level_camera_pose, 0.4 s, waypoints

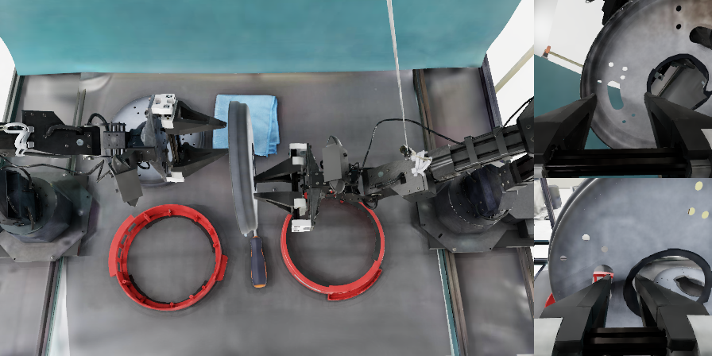R -13 718 244, -100 3 -2, -2 0 100, 21. L -72 653 309, 100 0 2, 1 88 -47, 47. Camera 958, 1 94 34, 100 -1 0
R497679311400503498498500600021 L482663327600500502501588453047

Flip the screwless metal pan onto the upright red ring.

R496676310400499497497501600000 L488665327600501502500587451047
